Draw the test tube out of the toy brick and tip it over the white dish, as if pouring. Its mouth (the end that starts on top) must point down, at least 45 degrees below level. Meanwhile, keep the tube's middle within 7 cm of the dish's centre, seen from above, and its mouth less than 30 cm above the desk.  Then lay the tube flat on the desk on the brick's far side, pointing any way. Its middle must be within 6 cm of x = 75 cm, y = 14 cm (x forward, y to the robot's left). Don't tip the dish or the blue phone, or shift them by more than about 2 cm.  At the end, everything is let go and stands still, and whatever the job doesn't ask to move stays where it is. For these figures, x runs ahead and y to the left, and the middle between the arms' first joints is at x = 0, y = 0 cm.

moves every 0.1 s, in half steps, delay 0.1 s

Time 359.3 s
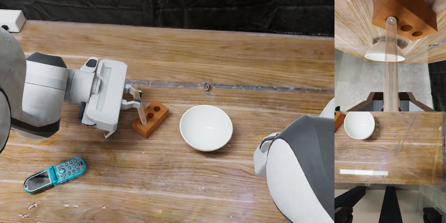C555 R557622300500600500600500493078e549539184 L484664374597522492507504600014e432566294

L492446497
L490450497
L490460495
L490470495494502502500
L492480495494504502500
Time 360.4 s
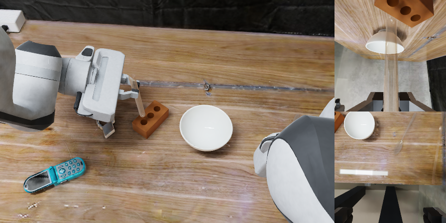C555 R557622300500600500600500493078e549539184 L483655374597523493506505600014e431561290

L498494496
L500498496
hold
hold
hold
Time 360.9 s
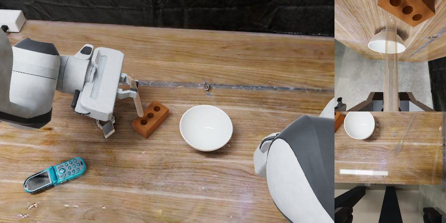C555 R557622300500600500600500493078e549539184 L482654374597523491507506600014e431561290

hold
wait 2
L520492499506502494500
L542482495513506489500
L568476494519508485500
L588472494525508482500
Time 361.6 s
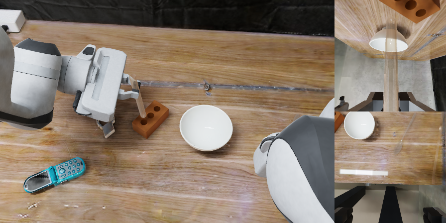C555 R557622300500600500600500493078e549539184 L485653372597521489510505599014e432561290

L598468496527506480500
L602472497525504480500
L600476500525502480500
L598482502523502482500
L598488504523500482500
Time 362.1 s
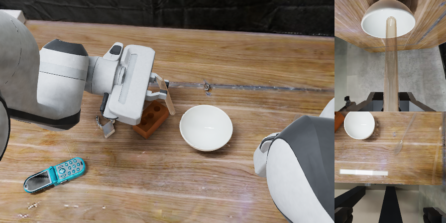C555 R557622300500600500600500493078e549539184 L502648368598513484517491598014e436561289

L595496508521500485500
L587502512519498487500
L573508517515496489500
L561510520513494491500
L551510521512494493500
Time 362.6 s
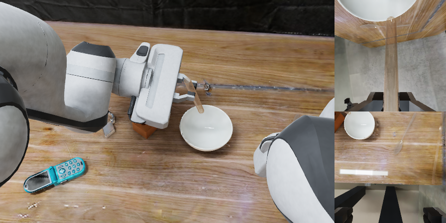C555 R557622300500600500600500493078e549539184 L517646365598507480521482596014e440562290

L545510521512492493500
L542508523510492495500
L538508524510492495500
L535508522510492495500
L533508522510492495500
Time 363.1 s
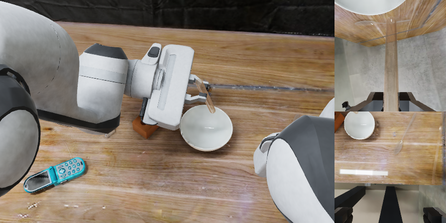C555 R557622300500600500600500493078e549539184 L523646364598505479522478595014e443563290

L533510522508492495500
L529510522508492495500
L526510522535492490500
L520510523563494486500
L516510523597496480500
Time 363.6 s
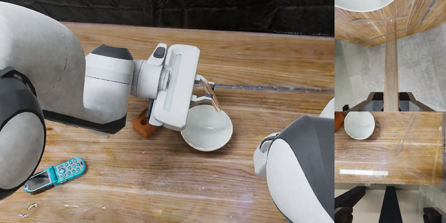C555 R557622300500600500600500493078e549539184 L526646364598504478522469593014e444564291

L514508523617496476500
L514508523631496474500
L514508523636496471500
L514508523640498471500
L514508523640498471500
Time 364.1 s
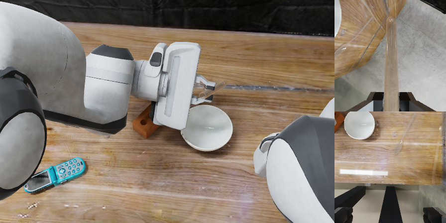C555 R557622300500600500600500493078e549539184 L526646364598504479514413547014e444564291

L514508523640498471500
L514510523640498471500
L513510521640498471500
L513510521642498471500
L513508521633496473500
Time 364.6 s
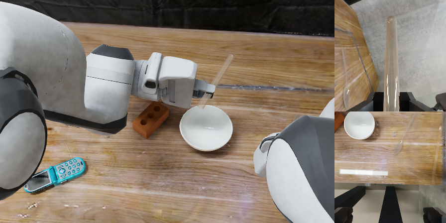C555 R557622300500600500600500493078e549539184 L527646364598505479496408462014e444564291

L512508523621496476500
L512508523595496480500
L512508523573494485500
L512508523546494491500
L511508521528492494500
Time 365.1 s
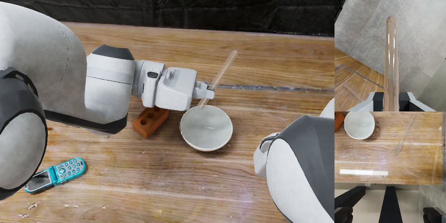C555 R557622300500600500600500493078e549539184 L527646364598505479484449415014e444565291

L511508521516492497500
L511510521510492497500
L511510521508492497500
L511510521506492498500
L509508519506492500500
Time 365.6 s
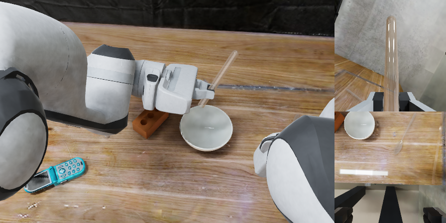C555 R557622300500600500600500493078e549539184 L527646365598504480484456412014e444565291

L507506514
L505504508
L502500504
hold
hold
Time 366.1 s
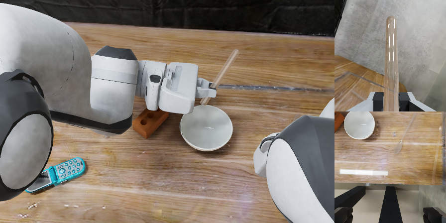C555 R557622300500600500600500493078e549539184 L528647367598505483487458410014e445566292

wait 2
L490500505501500508500
L483502511503498518500
L461504523506496532500
L446504530507496544500
L428504537507498550500
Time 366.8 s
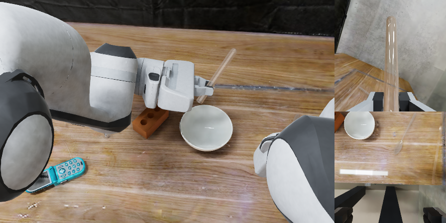C555 R557622300500600500600500493078e549539184 L526650370598513487493460409014e445565291

L419502541507498552500
L434500532505498540500
L434506532502498538500
L434514532502498538500
L434518532500498538500
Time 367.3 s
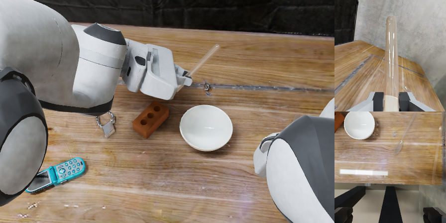C555 R557622300500600500600500493078e549539184 L513651379592537492505466406014e445562289

L430520537500496538500
L427522543502496538500
L425524543502496538500
L425530547502496538500
L423536549501496540500
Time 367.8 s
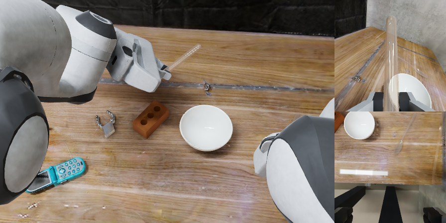C555 R557622300500600500600500493078e549539184 L500655387583556497515472405014e445562289

L425542551501496540500
L425546553503496540500
L425550555503496540500
L425552553502494538500
L427556553503494540500
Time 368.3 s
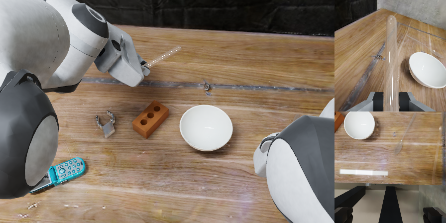C555 R557622300500600500600500493078e549539184 L486661396569573502523481405014e446566291

L427558553503494540500
L431558549503494540500
L433562548503492540500
L435568548505492542500
L443564542503492540500
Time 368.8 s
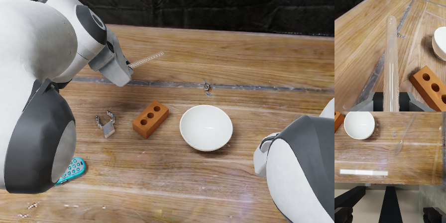C555 R557622300500600500600500493078e549539184 L474671405551586508529491405014e448573295

L446572540502494536500
L448578537502494534500
L458560531502494526500
L464562524499494518500
L469564522499496512500
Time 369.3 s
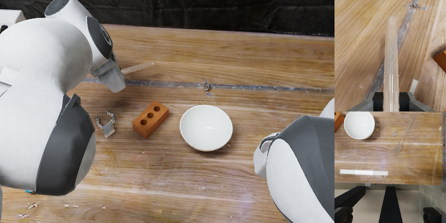C555 R557622300500600500600500493078e549539184 L466683410536593512532500405014e451582299

L473562518499496510500
L477558514499496508500
L481548511498496506500
L485538511
L487528511
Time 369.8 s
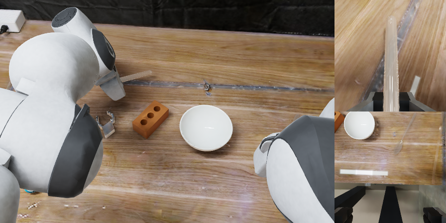C555 R557622300500600500600500493078e549539184 L464693411532594512532501405014e452589302

L487524509
L487520509
L487518509
L486514507
L488512507
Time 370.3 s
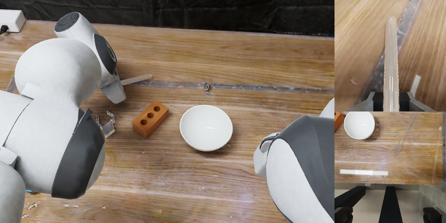C555 R557622300500600500600500493078e549539184 L464697412531594512532501405014e452592302

L488510507498496498521
L488506507498496498521
L488506507498496500515
L488504505
L488504505
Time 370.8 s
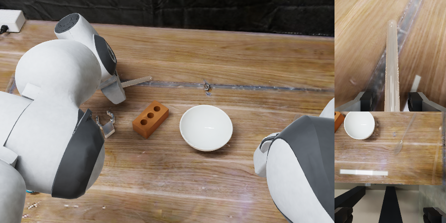C555 R557622300500600500600500493078e549539184 L464698412531594512532501405035e452593303

L490504505
L492504503
L496502500
L500490500498500500505
L502478498500500500505
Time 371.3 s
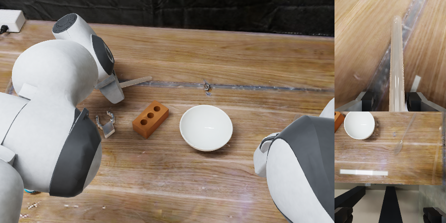C555 R557622300500600500600500493078e549539184 L462698413531594512534501406035e450594303

L502454496500500500511
L499432492500500500509
L499406478498500500521
L496386464496500500516
L495388450494502500524
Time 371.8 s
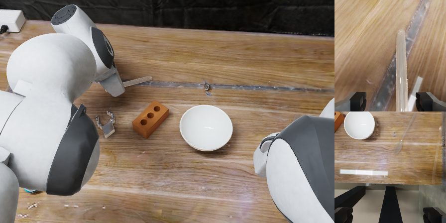C555 R557622300500600500600500493078e549539184 L463691416531594514535503406059e450590302

L494394440492502501514
L494418438492502501509
L494438440492500501500
L495460446492500501500
L495476452492502501500
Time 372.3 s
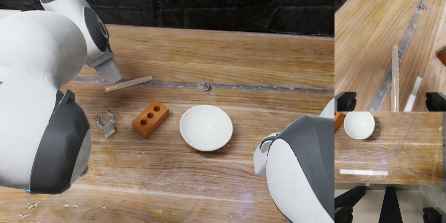C555 R557622300500600500600500493078e549539184 L463675413531594515534504406077e450579298

L495484458492502501500
L496488462492502501500
L496490466494502500500
L496488466494502500500
L496488468494502500500
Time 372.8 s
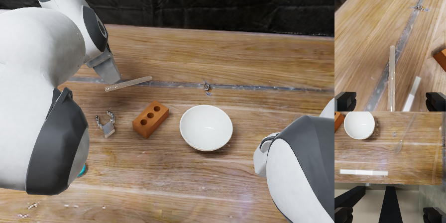C555 R557622300500600500600500493078e549539184 L463674411531594514534503406077e450576297

L498488470
L497492478
L497498486
L498502494
L498506500
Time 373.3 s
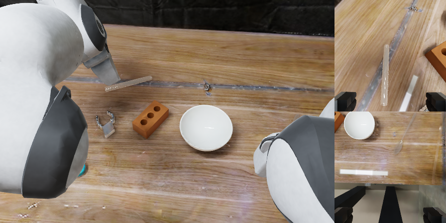C555 R557622300500600500600500493078e549539184 L462672407531594512534500406077e451573295

L500506502
L500504504
L502502506
L502502506
L502502506
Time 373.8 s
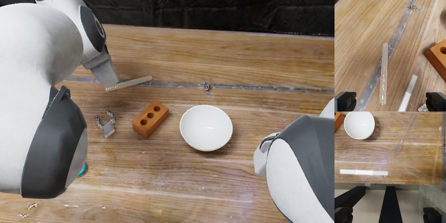C555 R557622300500600500600500493078e549539184 L462673407531595511534500406077e451573294

L502502506
L500502506
L500502506
L500502506
L500502506
L500502506
L500502506
L500502506
L500504504
L500504504
hold
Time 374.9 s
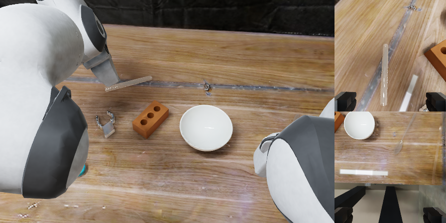C555 R557622300500600500600500493078e549539184 L462673407530595511533501406077e451573295

hold
hold
hold
hold
hold
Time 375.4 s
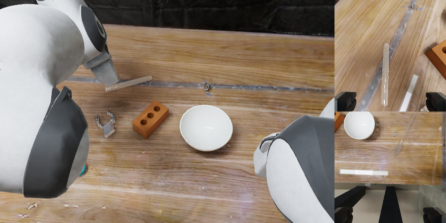C555 R557622300500600500600500493078e549539184 L462673408530595511533501406077e451574295

hold
hold
hold
hold
hold
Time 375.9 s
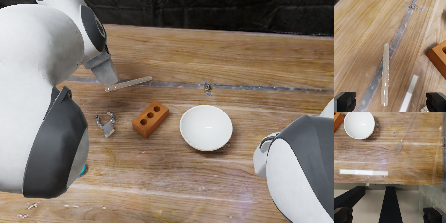C555 R557622300500600500600500493078e549539184 L462673408530595511533501406077e451574295

hold
hold
hold
hold
hold
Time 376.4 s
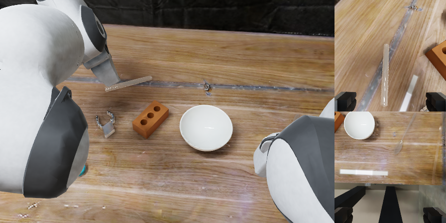C555 R557622300500600500600500493078e549539184 L462673408531594511534501406077e451574295

done
